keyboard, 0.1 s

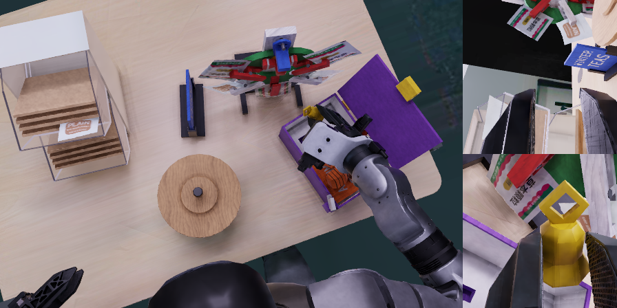R 136 843 234, -45 48 75, 52 -54 66, 18. L -225 801 -19, 70 1 71, 12 98 -13, 19. Camera 968, 0 98 20, 100 0 0

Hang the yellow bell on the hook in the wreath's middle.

R> a3 r2 i1 e3 j3 x14
